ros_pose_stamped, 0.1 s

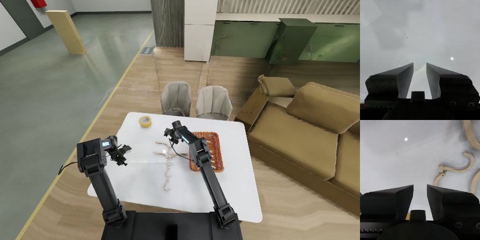R 544 11 100, 35 26 -90, -88 43 -21, 21. L 335 374 119, -2 0 -100, 62 78 -1, 21. Camera -90 -53 1052, 66 2 -75, 1 -100 -1
right_pose: {position: {x: 0.5436, y: 0.0107, z: 0.0996}, orientation: {x: -0.532, y: 0.817, z: 0.016, w: 0.223}}
right_gripper: {position: 0.0210}
left_pose: {position: {x: 0.3347, y: 0.3744, z: 0.1187}, orientation: {x: -0.329, y: -0.944, z: 0.001, w: 0.008}}
left_gripper: {position: 0.0208}

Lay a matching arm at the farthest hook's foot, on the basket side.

right_pose: {position: {x: 0.5446, y: -0.0248, z: 0.1046}, orientation: {x: -0.551, y: 0.807, z: 0.006, w: 0.212}}
right_gripper: {position: 0.0201}
left_pose: {position: {x: 0.3347, y: 0.3746, z: 0.1188}, orientation: {x: -0.329, y: -0.944, z: 0.000, w: 0.008}}
left_gripper: {position: 0.0216}
